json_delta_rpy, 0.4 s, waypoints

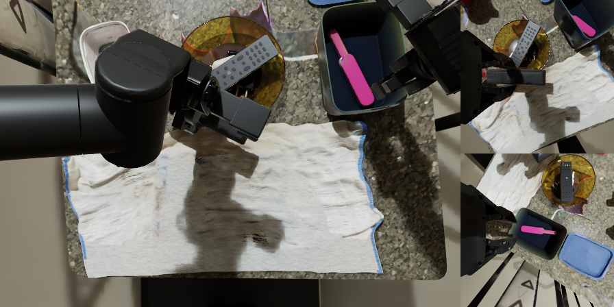R 442 -274 141, 1 -1 -100, 56 -83 2, 42. L 393 51 95, -5 -7 -100, -90 43 1, 43. Camera 287 -3 857, 4 0 -100, 1 -100 0

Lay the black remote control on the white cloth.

{"right": {"position": {"x": 16.4, "y": 104.0, "z": -8.9}, "rotation": {"roll": 0.6, "pitch": 2.3, "yaw": 34.3}, "grip": 0.47}, "left": {"position": {"x": -92.0, "y": 39.4, "z": -6.4}, "rotation": {"roll": 1.8, "pitch": -0.3, "yaw": -2.4}, "grip": 0.27}}
